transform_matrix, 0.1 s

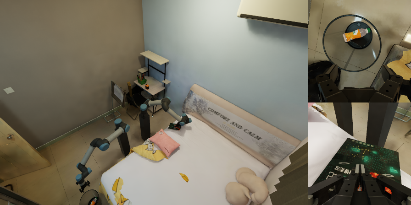R -513 -542 673, 56 57 -61, 71 -70 -1, 1. L -385 1046 509, -16 6 -99, 34 -94 -11, 76. Camera -1479 746 2666, 57 -47 -67, -65 -76 -1
right matrix: 0.433 0.710 0.555 -0.513 0.428 -0.704 0.566 -0.542 0.793 -0.008 -0.609 0.673; gripper: 0.001
left matrix: 0.929 0.335 -0.158 -0.385 0.348 -0.936 0.057 1.046 -0.128 -0.108 -0.986 0.509; gripper: 0.076

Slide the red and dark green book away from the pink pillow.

right matrix: 0.434 0.709 0.557 -0.508 0.433 -0.706 0.561 -0.558 0.791 -0.003 -0.612 0.669; gripper: 0.000
left matrix: 0.929 0.336 -0.157 -0.385 0.348 -0.936 0.057 1.046 -0.128 -0.108 -0.986 0.509
